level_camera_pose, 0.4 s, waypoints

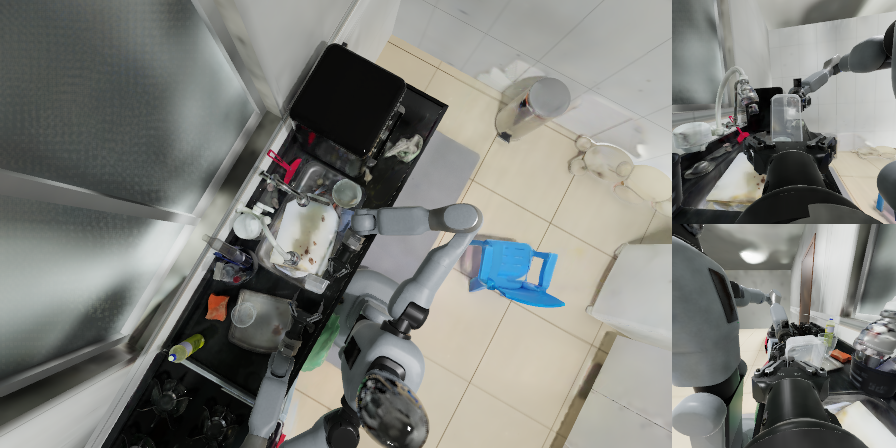R -37 1237 -147, -50 22 -84, -86 0 51, 3. L -91 1282 -176, 40 0 92, 91 5 -40, 101. Camera 1572, 0 100 8, 100 0 0
R491809213450522416414500551003 L477821206540500592591505460101

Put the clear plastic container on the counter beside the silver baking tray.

R491809213450521416414500551000 L481821214540500592591505460101
